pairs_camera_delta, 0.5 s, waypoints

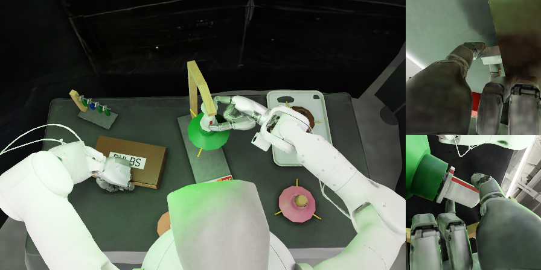R 21 -42 937, -93 36 7, 26 78 -56, 45, tips -53 -67 200, -49 -122 200, -26 -78 97, -6 -80 91, 13 -86 81. L -282 185 1160, -12 45 88, 97 -15 21, 15, tips -42 84 192, -43 108 193, -25 79 97, -4 81 92, 15 86 82. Camera 1169, 0 -40 -92

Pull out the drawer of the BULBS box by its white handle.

R: position x=+0 y=+0 z=+0 rotation rx=+0.0 ry=+0.1 rz=+0.1 grip=+3 thumb thumb_x=+0 thumb_y=-1 thumb_z=+0 index index_x=+0 index_y=+1 index_z=+0 middle middle_x=+0 middle_y=+0 middle_z=+0 little little_x=+0 little_y=+0 little_z=+0 | L: position x=-6 y=+26 z=-12 grip=-13 thumb thumb_x=+1 thumb_y=+1 thumb_z=-1 middle middle_x=+0 middle_y=+0 middle_z=+0 little little_x=+0 little_y=+0 little_z=+0
